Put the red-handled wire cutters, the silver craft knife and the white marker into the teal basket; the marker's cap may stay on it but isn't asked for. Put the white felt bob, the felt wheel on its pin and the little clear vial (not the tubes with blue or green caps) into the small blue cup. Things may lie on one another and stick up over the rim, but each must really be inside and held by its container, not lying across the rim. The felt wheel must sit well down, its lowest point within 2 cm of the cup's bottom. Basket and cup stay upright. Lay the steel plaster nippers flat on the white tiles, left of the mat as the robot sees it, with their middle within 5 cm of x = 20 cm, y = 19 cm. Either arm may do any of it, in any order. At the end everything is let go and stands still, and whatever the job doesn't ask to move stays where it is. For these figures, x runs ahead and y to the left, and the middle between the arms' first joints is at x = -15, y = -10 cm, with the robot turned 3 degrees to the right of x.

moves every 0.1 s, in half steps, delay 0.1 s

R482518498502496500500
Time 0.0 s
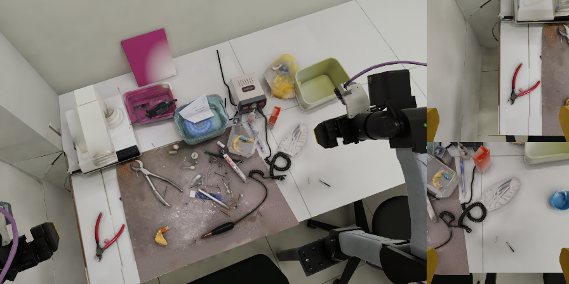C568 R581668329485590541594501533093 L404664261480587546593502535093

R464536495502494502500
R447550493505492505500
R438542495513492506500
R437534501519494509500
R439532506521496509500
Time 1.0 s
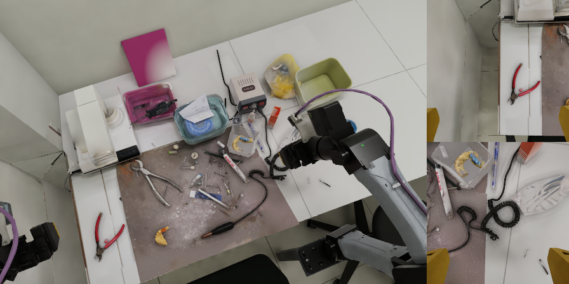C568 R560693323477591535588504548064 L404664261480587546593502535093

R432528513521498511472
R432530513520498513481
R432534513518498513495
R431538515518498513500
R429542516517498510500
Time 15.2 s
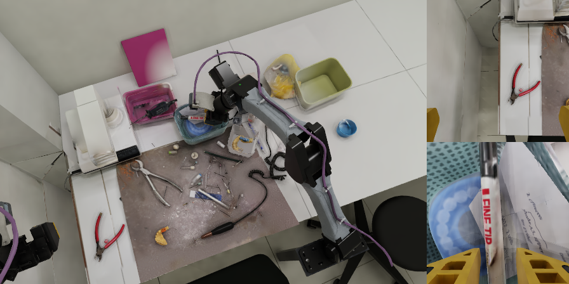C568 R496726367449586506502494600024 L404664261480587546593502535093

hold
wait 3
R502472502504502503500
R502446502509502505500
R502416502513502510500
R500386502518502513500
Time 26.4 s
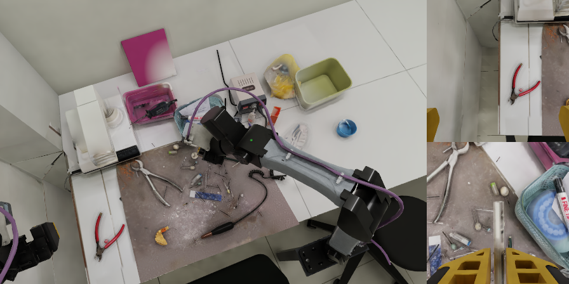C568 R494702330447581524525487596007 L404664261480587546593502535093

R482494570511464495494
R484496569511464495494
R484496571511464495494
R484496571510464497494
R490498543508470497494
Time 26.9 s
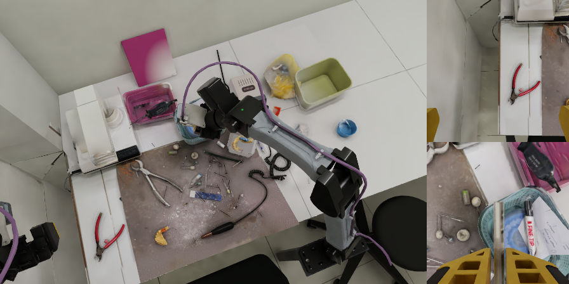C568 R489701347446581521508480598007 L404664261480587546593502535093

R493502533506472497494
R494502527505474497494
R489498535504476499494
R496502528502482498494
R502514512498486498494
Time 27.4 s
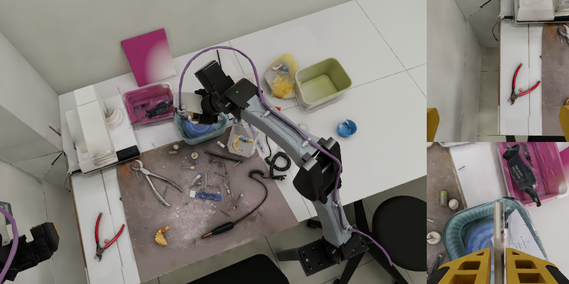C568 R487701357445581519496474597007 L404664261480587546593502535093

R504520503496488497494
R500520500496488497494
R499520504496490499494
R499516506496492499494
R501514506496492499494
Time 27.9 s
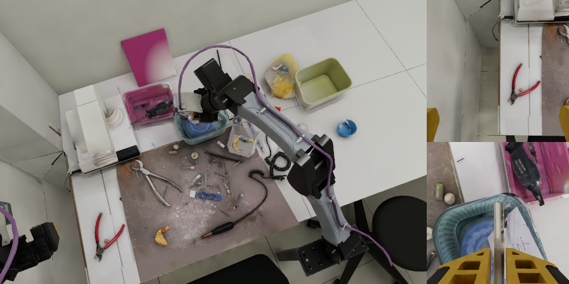C568 R487706359447583516491476597007 L404664261480587546593502535093

R499514508496492499494
R499510504498492502494
R502508500498494502494
R502504498498494502494
R502502498498496502494
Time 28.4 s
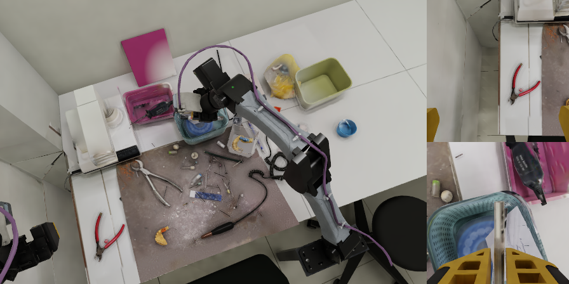C568 R486708360447584515489476597007 L404664261480587546593502535093

R502502498498496502494
R502502498498496502494
hold
R502504498
R502504498
R500504498
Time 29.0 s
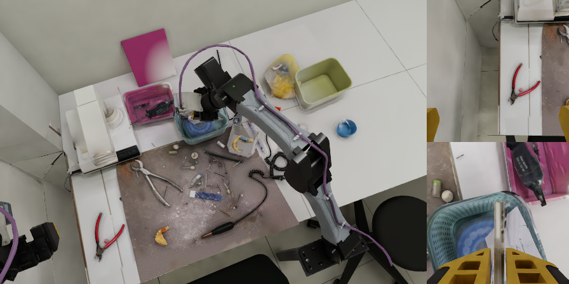C568 R487707360446583514488476596007 L404664261480587546593502535093

R500504498
R500504498
R502504498
R500504498
R500504498
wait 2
R500528500494500497494
R500548498491500493494
R500550498491500493494
R502552500491500493494
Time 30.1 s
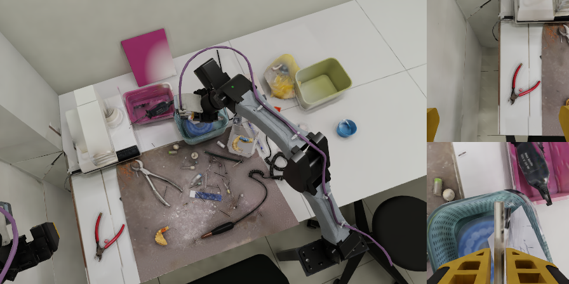C568 R487711360448584511487479597007 L404664261480587546593502535093

R500538500495500495494
R500530502496500497494
R500528502496500497494
R500524502
R498524502
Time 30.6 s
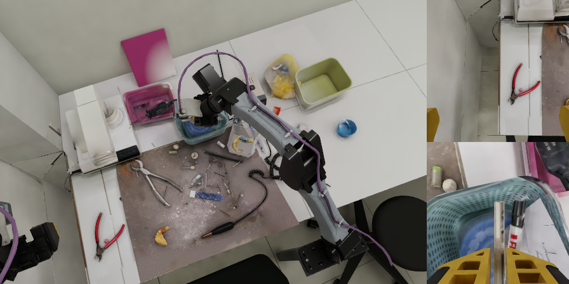C568 R487719359451587508486484598007 L404664261480587546593502535093

R497522504498500500494
R497520506
R495520507500500500494
R495520507
R493516507
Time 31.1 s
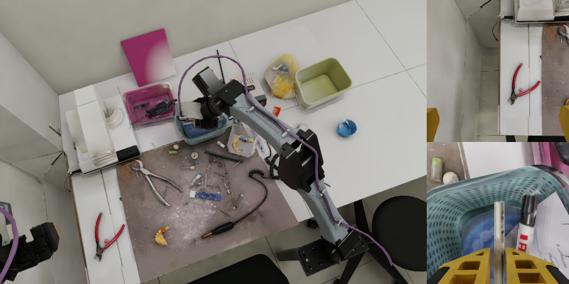C568 R488723359453588505486487598007 L404664261480587546593502535093

R493508509
R490502511
R490500511
R490500511
R490500511
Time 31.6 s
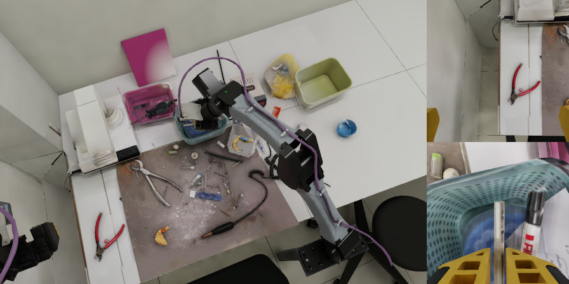C568 R488724358454589504486488598007 L404664261480587546593502535093

R490500511
R493502509502500502514
R495500505500500500509
R497496504500500502506
R497486504
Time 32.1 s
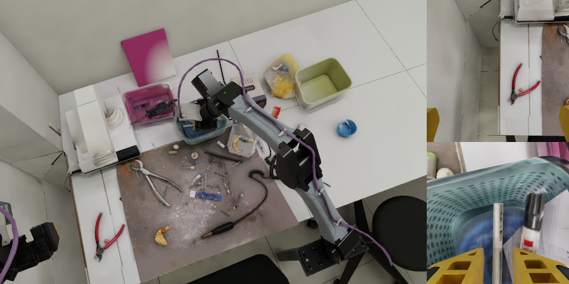C568 R487726359453588505486487598017 L404664261480587546593502535093

R498482502
R500482502
R500484502
R500486502
R502488500
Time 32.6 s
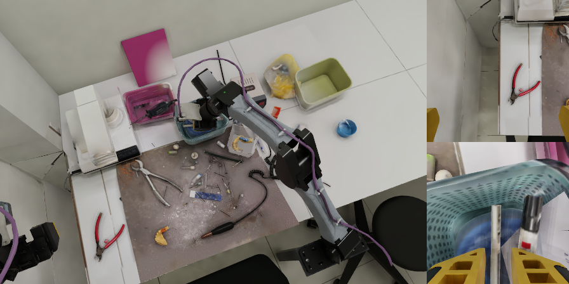C568 R487726360453588505486487598016 L404664261480587546593502535093

R500490498
R503494496
R503494496
R503494496
R503494496
R502494498
R502494498
R503494496
R502494498
R502496498
R502494498
R500494500
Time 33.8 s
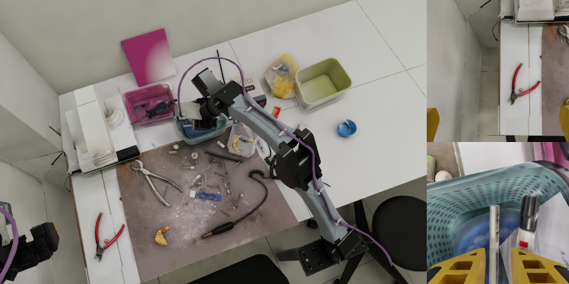C568 R487725360452588505486487598016 L404664261480587546593502535093

R500494500
R500494500
R500494500
R500494502
R498494502
R500494502
R500494500
R500494502
R500496500
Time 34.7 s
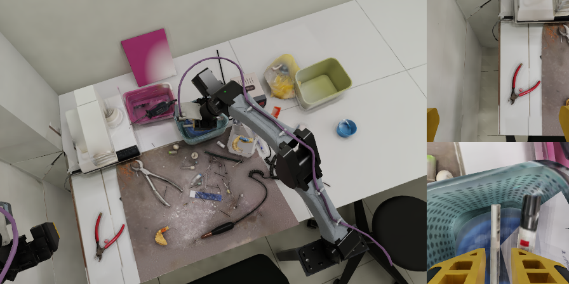C568 R487725360453588505486487598016 L404664261480587546593502535093

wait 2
R500504500
R500506500
R500480500504500503500
R500454500507500505500
R498426500511502508500
R498410500513504510500
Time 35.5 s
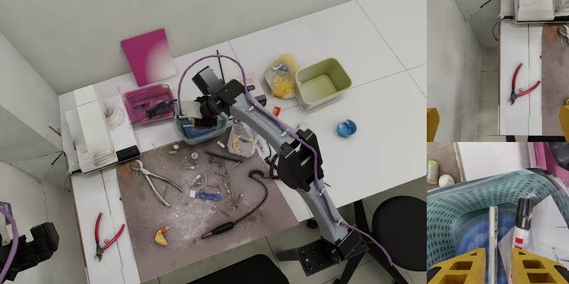C568 R487721360451587507486485598016 L404664261480587546593502535093

R501412490505516507500
R502422482498528502500
R503446466490542499500
R502462456488550496500
R500482439486556496504
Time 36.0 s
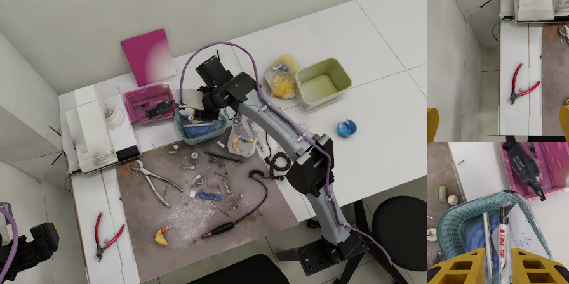C568 R488704358447583514499483598016 L404664261480587546593502535093

R497494437488558498500
R494504445492562501500
R492508456495564503500
R489514466497566506500
R487518474499566508500
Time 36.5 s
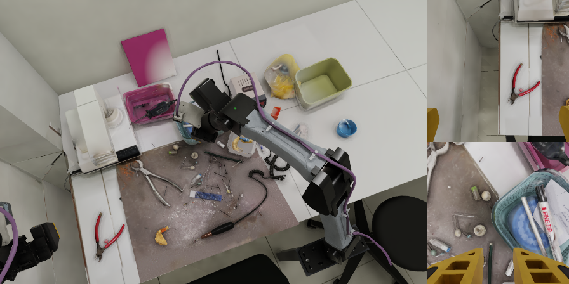C568 R490702341455587518528494596019 L404664261480587546593502535093

R488530484501568510500
R489540490502568512500
R488546502504564513500
R484542510508558513500
R481534518510550514500
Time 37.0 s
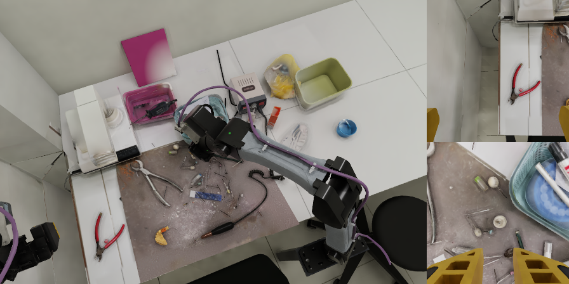C568 R491711332462589526559501581019 L404664261480587546593502535093

R483518520513538512500
R483514520513532512500
R485514518513528510500
R486518514511526508500
R486518512511524506500
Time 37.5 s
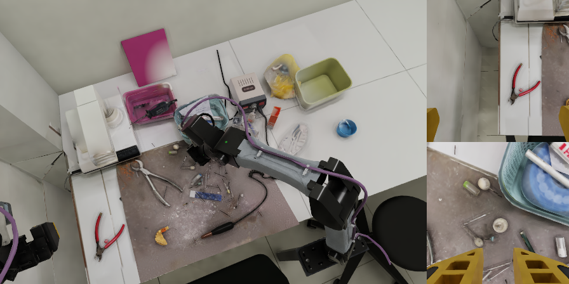C568 R491716332464587533573504568019 L404664261480587546593502535093

R486518512511522506500
R488522511510522503500
R491526509510522503500
R490522511510518501500
R490520511510512501500
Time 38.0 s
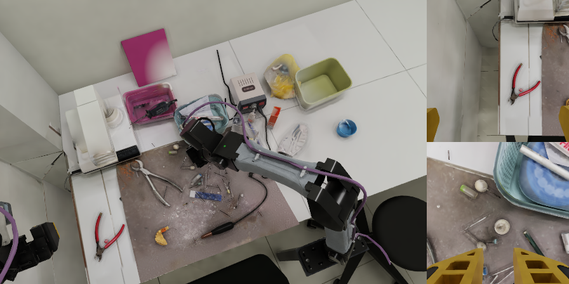C568 R490718332465587536579507561019 L404664261480587546593502535093

R490516513510510499500
R490516513512508500500
R492516511510508497500
R492518511510506497500
R493516509508506497500
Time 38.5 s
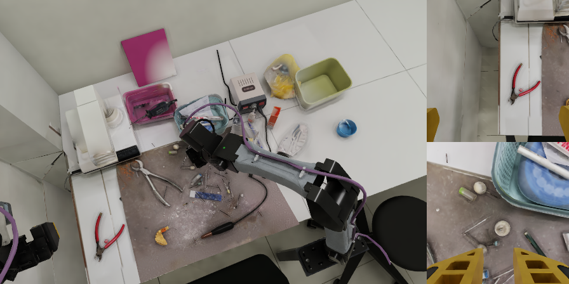C568 R490718332465586538580507559019 L404664261480587546593502535093

R497518508506504497500
R499520506
R502522502
R502520500
R502516498
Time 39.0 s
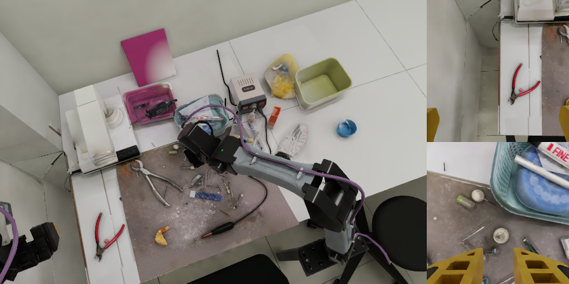C568 R489718333466584543582504557019 L404664261480587546593502535093

R500508498
hold
hold
hold
R493522505496500497500
R488540513495500493500
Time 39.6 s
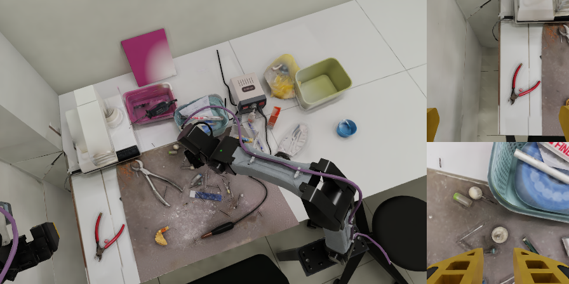C568 R489720333467584542582504557019 L404664261480587546593502535093

R488540514495500495500
R486530514496502497500
R488510514500502500500
R484504516
R485502518500502502500
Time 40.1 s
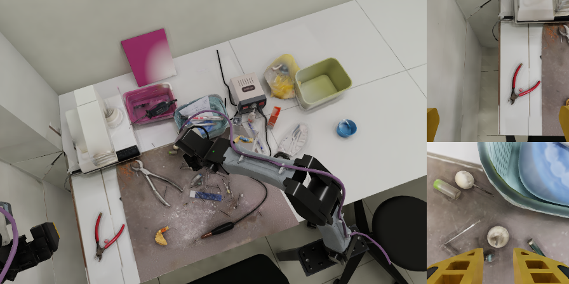C568 R489731334473588539582501557019 L404664261480587546593502535093

R488504514
R490500515
R492500511500502502500
R492502513
R492506511
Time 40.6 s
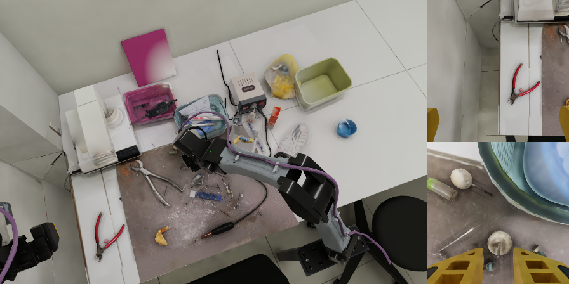C568 R488734334474589538582500557019 L404664261480587546593502535093

R492500513
R492492513
R492488513
R494490511
R495490509
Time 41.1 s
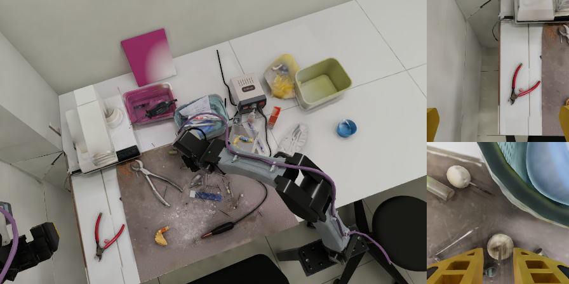C568 R488736334474589538582500557019 L404664261480587546593502535093

R495490509
R495490509
R493490507
R495492505
R499496504
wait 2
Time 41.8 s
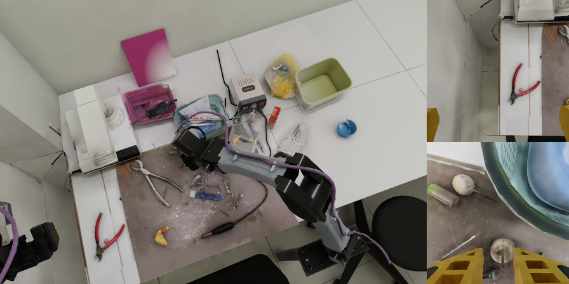C568 R487735335473588538582501557019 L404664261480587546593502535093

R502500502498500498481
R502500500498500498481
R502502500498500498494
R507504495
R509506495
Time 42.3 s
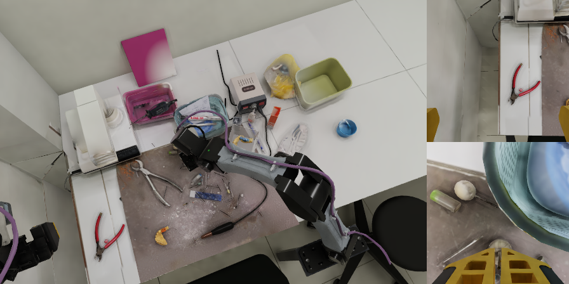C568 R486734336472588539582501557001 L404664261480587546593502535093

R507506495
R507490495500498500500
R507472495502498502500
R505448497503498506500
R505422497507498511500
R505400497508498515500
R503378496511498520500
R501394496510498517500
R503424494506498513500
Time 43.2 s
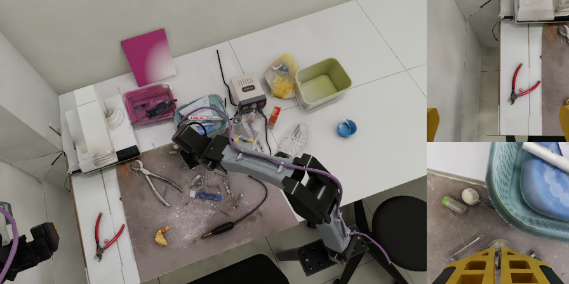C568 R486726336469586541582503556001 L404664261480587546593502535093

R505456493503498506500
R507468493
R505466493
R505466493
R505466495503498505500
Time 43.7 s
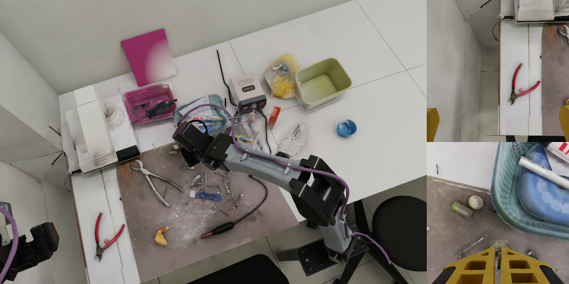C568 R486723336467585542582504556001 L404664261480587546593502535093

R503470494503498505500
R501484496
hold
R501512496
R500512498
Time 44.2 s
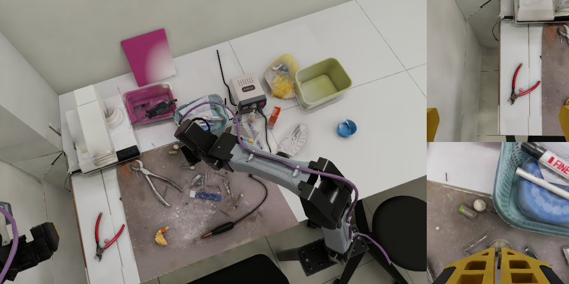C568 R487717336465583543582505557001 L404664261480587546593502535093

R498508498
R496506499
R496504499
R496504499
R496504499
R498504500
R498504500
R498504502
R498504502
R498504502
R498504502
R498504502
R498504502
R498478502501500506500
R498452502505500511500
R502424502508500515500
R508396503512502518500
R535388507512502518500
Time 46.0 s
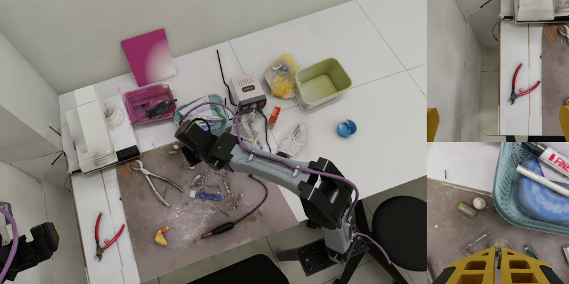C568 R487717335464583543582506557001 L404664261480587546593502535093

R561394510512502514500
R589424514507502507500
R599450518504504501500
R599466516
R596470509503500496500
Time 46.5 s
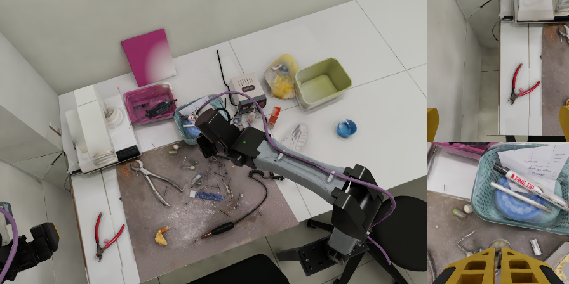C568 R499704338461579548583507556001 L404664261480587546593502535093

R596466505
R596462505502498498500
R596464505502498498500
R596470503503498496500
R597476501
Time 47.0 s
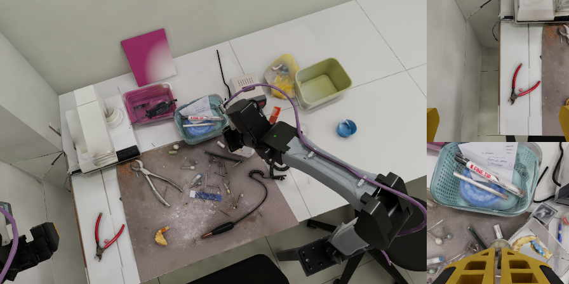C568 R517701342464579549584505554001 L404664261480587546593502535093

R595480499501498496500
R595480501501498496500
R593480499501496496500
R593482497501496496500
R594484495501496496500
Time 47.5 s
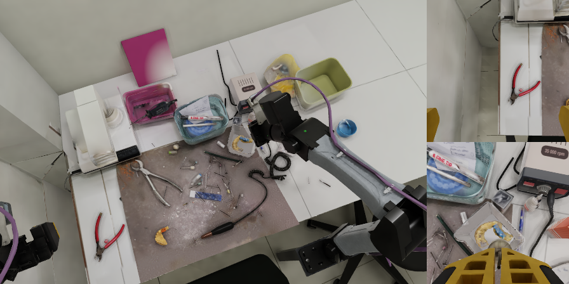C568 R535699345467580550585502552001 L404664261480587546593502535093

R592486494499496496500
R592488494499494496500
R590490494499494496500
R588492492501494496500
R586494490501494496500
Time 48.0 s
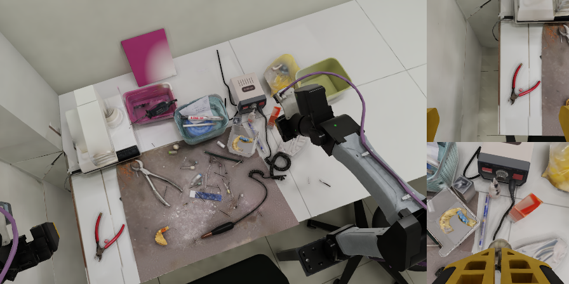C568 R555698348471581551586499551001 L404664261480587546593502535093

R584494489501492496500
R584496491501492496500
R582498491501492496500
R580504491501492496500
R578506491500492498500
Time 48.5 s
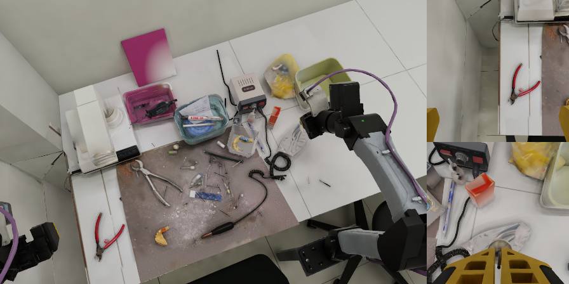C568 R573699351475582551587496549001 L404664261480587546593502535093

R576510492500492498500
R576516492498492498500
R572526494498492498500
R572536494496492497500
R569546497494492499500
